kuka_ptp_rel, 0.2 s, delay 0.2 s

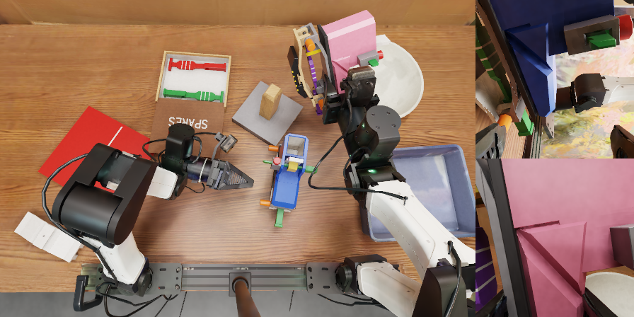R joints 6 76 33 34 -2 -6, 418 -199 244, 98 14 -14, 15 -98 10, 45. L joints -19 111 31 46 84 -42, 219 -8 115, -25 -97 -4, -23 2 97, 66. Camera 55 23 816, 30 -1 -95, 0 -100 1

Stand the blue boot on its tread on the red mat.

R: GRIP(0.0)
L: PTP_REL {A1 0.04, A2 -0.29, A3 0.07, A4 -1.22, A5 0.05, A6 0.65}
L: GRIP(66.3)
